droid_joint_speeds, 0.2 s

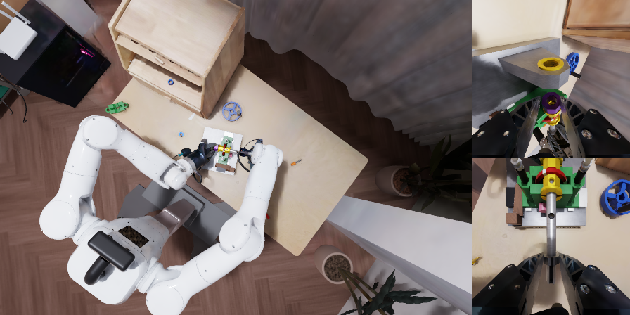R joints 14 -72 -57 -57 52 -9 59, 526 -168 99, -7 16 -98, 92 38 0, 26. L joints -2 -69 42 -112 98 -32 -56, 453 -5 99, 76 -20 -62, 65 27 71, 32. Camera 429 -148 1280, 4 3 -100, 58 -81 0

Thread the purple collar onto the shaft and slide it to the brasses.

[0.03, -0.03, 0.02, -0.10, 0.02, 0.09, -0.04, 1.00, 0.00, 0.00, 0.00, 0.00, 0.00, 0.00, 0.00, 0.66]
